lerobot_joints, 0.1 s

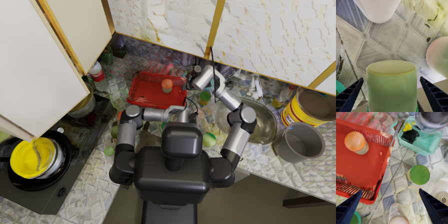R joints -96 -50 49 -84 -75 93 -47, 527 -114 243, 47 9 -88, 20 -98 1, 103. L joints -86 24 -67 -101 73 83 26, 295 -103 44, 10 -23 -97, -52 -84 15, 103. Camera -193 20 1269, 47 1 -88, 5 -100 1
{"right_j1.pos": -96.0, "right_j2.pos": -49.9, "right_j3.pos": 49.2, "right_j4.pos": -83.5, "right_j5.pos": -74.7, "right_j6.pos": 93.3, "right_j7.pos": -47.1, "right_grip.pos": 99, "left_j1.pos": -85.8, "left_j2.pos": 23.9, "left_j3.pos": -66.9, "left_j4.pos": -100.6, "left_j5.pos": 73.3, "left_j6.pos": 82.7, "left_j7.pos": 26.1, "left_grip.pos": 100}

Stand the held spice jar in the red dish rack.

{"right_j1.pos": -96.0, "right_j2.pos": -49.9, "right_j3.pos": 49.2, "right_j4.pos": -83.5, "right_j5.pos": -74.7, "right_j6.pos": 93.3, "right_j7.pos": -47.1, "right_grip.pos": 100, "left_j1.pos": -85.5, "left_j2.pos": 23.6, "left_j3.pos": -67.2, "left_j4.pos": -100.3, "left_j5.pos": 72.8, "left_j6.pos": 82.4, "left_j7.pos": 26.1, "left_grip.pos": 100}
